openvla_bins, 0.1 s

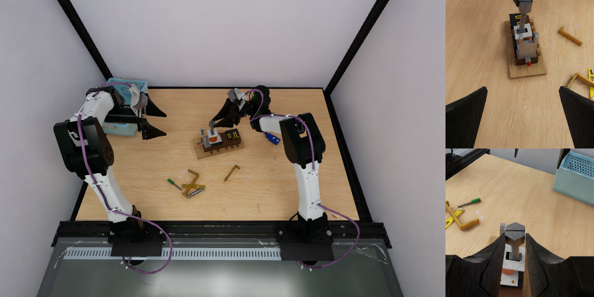R -30 -106 844, -94 28 -18, -33 -87 37, 24. L -230 -98 814, 96 1 28, 14 85 -51, 89. Camera 849, 0 -50 -86

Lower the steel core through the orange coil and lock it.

128 128 128 126 128 128 29 128 128 128 128 128 128 255
